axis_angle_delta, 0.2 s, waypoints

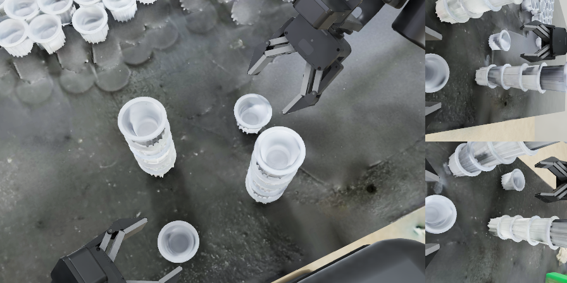R 393 -182 92, -17 75 -64, 98 22 0, 72. L 252 59 93, 19 -85 -50, -98 -21 -1, 73. Camera 162 21 753, 28 -13 -95, -42 -91 0

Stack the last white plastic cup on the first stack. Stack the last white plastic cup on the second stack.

right position: 0.3 0.1 -0.4; rotation: 0.30 0.52 -0.80 0.2; gripper: 7.1
left position: -0.2 -0.1 -0.5; rotation: 0.05 0.89 0.46 0.4; gripper: 7.1
